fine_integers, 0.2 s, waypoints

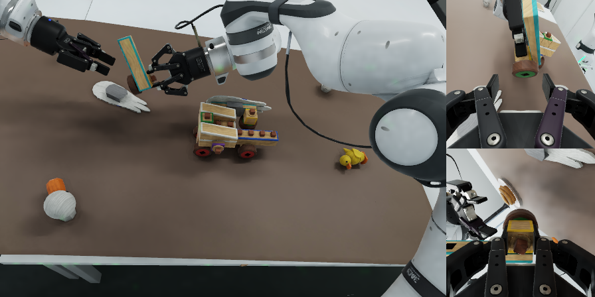R 552 105 146, -22 91 -35, -49 -41 -77, 32. L 564 198 169, -14 -91 -38, -94 -1 35, 62. Camera 8 11 714, 52 -15 -84, -2 -99 16
55202,10512,14627,-19350,3640,5673,3172,56449,19834,16934,15937,-12470,6660,6197

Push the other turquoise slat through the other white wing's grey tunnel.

55183,10515,14652,-19355,3649,5671,12,59852,21515,11686,16753,-18334,5589,6224
